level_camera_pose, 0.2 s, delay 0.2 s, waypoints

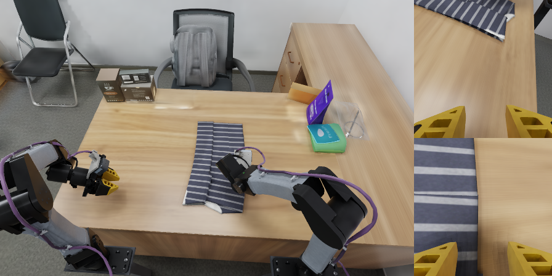R 153 785 389, 27 76 59, 96 -23 -15, 37. L -314 698 310, 85 52 4, 19 -24 -95, 29. Camera 818, 0 81 58, 100 0 0
R538696347527576559596477485037 L421674327585552504519476405029

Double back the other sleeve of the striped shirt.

R538699351524577559597481484037 L421675327585552504518477404030
